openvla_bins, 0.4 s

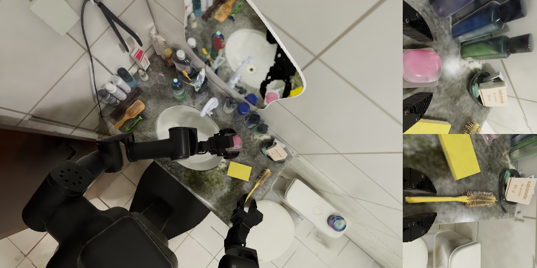R 223 306 1013, 40 -40 82, 78 61 -8, 33. L 166 43 1043, 74 -5 67, 16 98 -11, 88. Camera 1070, -1 -10 -100

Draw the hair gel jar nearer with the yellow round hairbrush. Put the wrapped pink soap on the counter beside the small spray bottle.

126 129 128 129 128 128 0 128 126 128 130 127 129 53
